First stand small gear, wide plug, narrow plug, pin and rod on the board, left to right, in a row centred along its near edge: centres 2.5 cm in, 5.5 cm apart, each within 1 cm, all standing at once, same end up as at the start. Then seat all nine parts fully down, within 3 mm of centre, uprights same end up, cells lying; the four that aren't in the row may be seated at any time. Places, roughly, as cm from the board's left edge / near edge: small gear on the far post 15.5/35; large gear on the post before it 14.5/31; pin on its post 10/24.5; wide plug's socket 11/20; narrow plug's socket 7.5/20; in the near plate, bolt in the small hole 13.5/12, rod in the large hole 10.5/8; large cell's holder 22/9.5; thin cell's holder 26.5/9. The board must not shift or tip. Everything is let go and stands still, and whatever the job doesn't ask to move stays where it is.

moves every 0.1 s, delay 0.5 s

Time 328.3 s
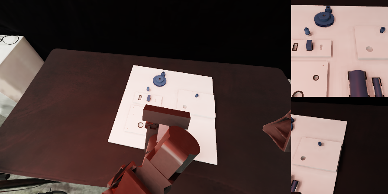C558 R567581275503565576600505492026 L515606282521556580597499476026

L497504489502496500500
L497504495502497500500
L498502499501498500500
L497506500500499501500
L498507500500500502500
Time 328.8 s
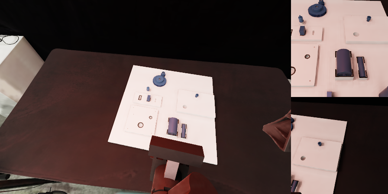C558 R567581275503565576600505492026 L517608269520555581597499476026

L499507499
L499505500500500501500
L498505500
L498505501500500502500
L498503501
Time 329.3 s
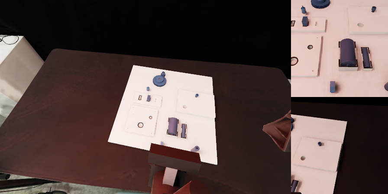C558 R567581275503565576600505492026 L516612267518557580597501477026

hold
L500497501
L500496501
L500496501
L500496501
